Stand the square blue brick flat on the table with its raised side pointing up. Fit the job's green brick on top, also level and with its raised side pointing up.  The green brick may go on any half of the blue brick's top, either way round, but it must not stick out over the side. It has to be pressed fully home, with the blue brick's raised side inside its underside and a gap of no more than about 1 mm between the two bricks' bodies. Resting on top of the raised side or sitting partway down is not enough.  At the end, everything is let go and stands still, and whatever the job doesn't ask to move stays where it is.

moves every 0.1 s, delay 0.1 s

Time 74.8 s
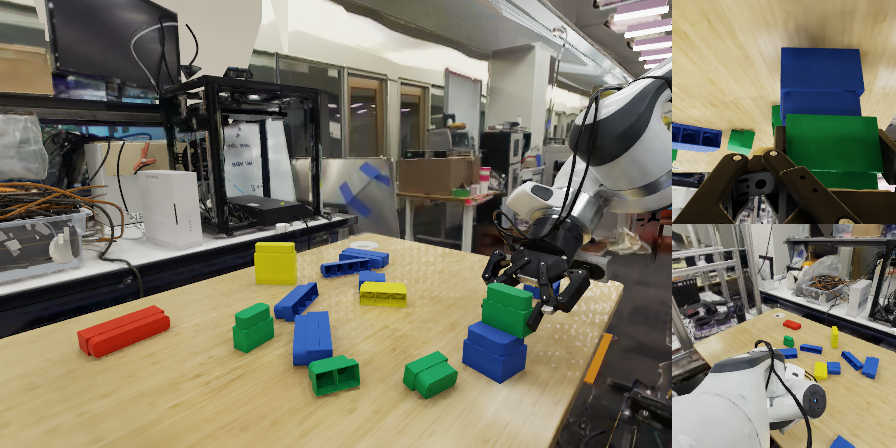C512 R564560372439566457557499418064e677437359

R496509503
R496510503
R496512502
R497514502
R497517502
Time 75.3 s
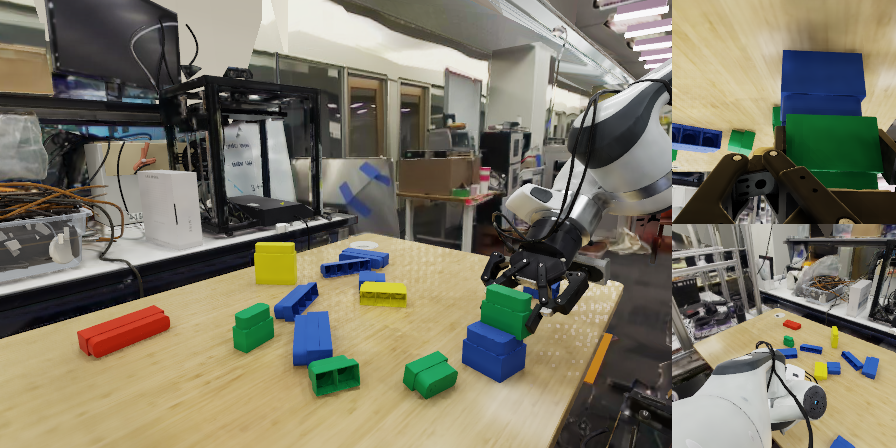C512 R563561372438566457557500418064e677438359

R497519502
R498521502
R497520501
R496515503
R497510503
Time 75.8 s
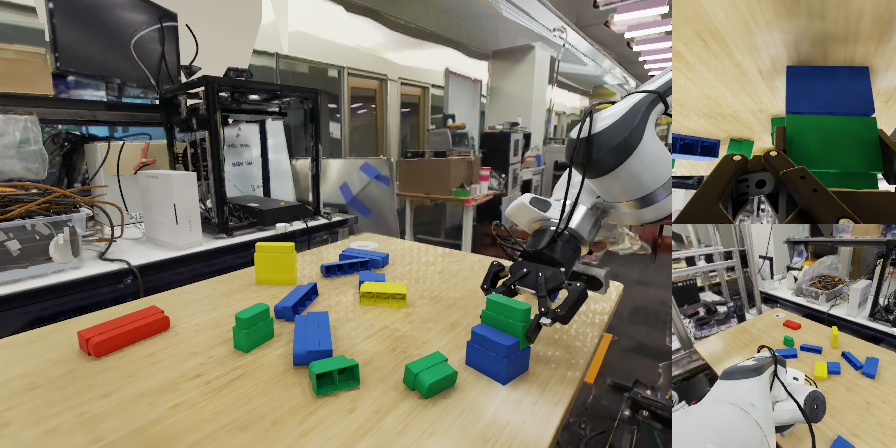C512 R563565372438566456557499418064e676440361

R497509504
R498508504
R498508504
R498508504
R498508504
R498508504
R498508503
R498508503
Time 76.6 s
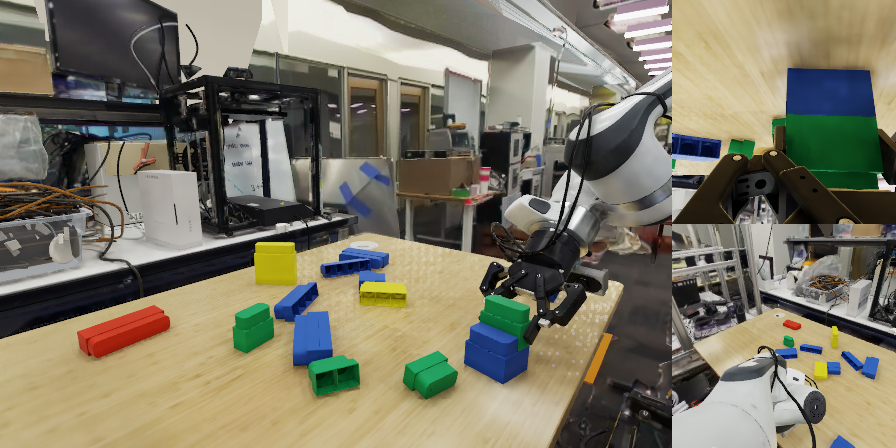C512 R563565372438565457557499418064e676441361

R498508503
R498508503
R499508503
R499508503
R499504501501501499524
R500500500501501499524
R500500500501501499524
R500499500502501500517
R505489504502501500509
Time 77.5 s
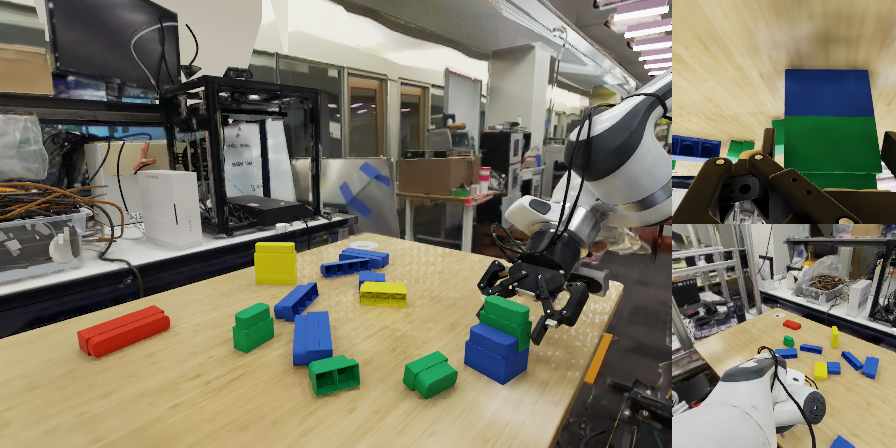C512 R563566372438565457557499418083e676440361

R510480508
R518467512
R525457514
R529453512
R530454508
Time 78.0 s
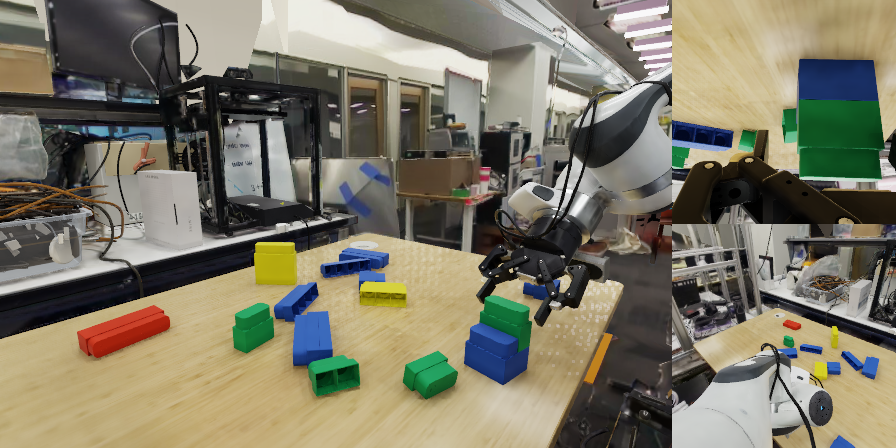C512 R566559377436565459555501417087e679438357

R527460503
R523466500500499497500
R516476496499498497500
R511484493499498498500
R507490491
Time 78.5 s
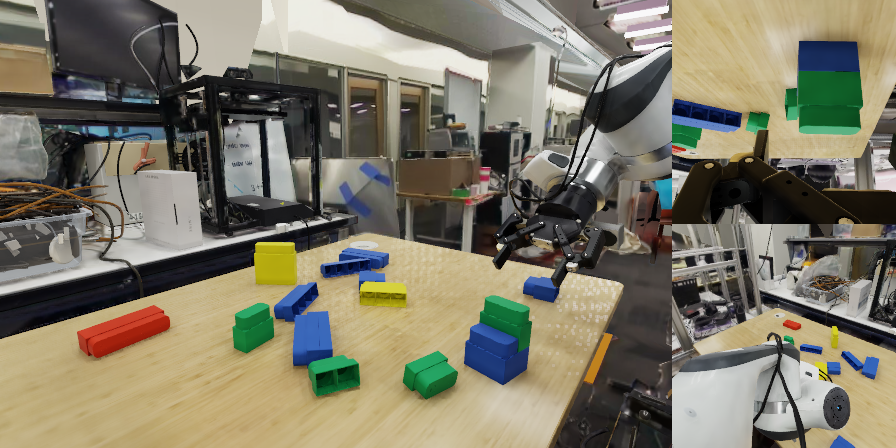C512 R573548382436565459555501417087e684430349

R505493492
R505493492
R505493493
R505493493
R505493493
R505493493
R505493493
R505494494
R505495496
